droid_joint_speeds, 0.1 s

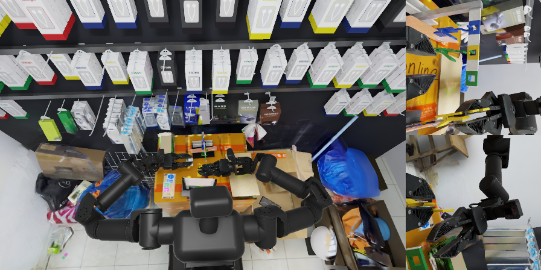R joints -40 -67 45 -137 -80 30 25, 305 30 194, -2 96 -28, 96 -6 -26, 12. L joints -16 73 -30 -124 56 8 -40, 379 87 148, 17 -95 -26, -98 -18 0, 30. Camera -81 25 1275, 48 -1 -88, -1 -100 0

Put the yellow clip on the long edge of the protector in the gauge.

[0.05, -0.02, 0.02, -0.08, 0.02, -0.03, -0.07, 1.00, 0.00, 0.00, 0.00, 0.00, 0.00, 0.00, 0.00, 0.71]
